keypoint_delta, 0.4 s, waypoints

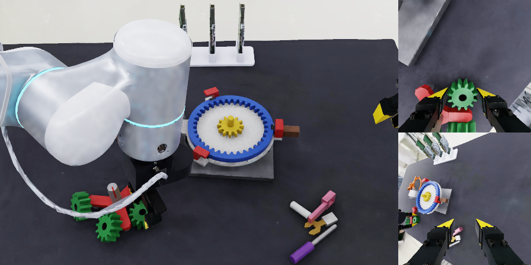R 318 517 476, -42 89 19, 91 40 12, 39. L -128 658 382, -15 98 -9, 48 -1 -88, 53. Camera 686, -2 75 66, 100 3 0

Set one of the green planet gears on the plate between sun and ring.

R500500500496498499504502500 L514428510481501536519501463
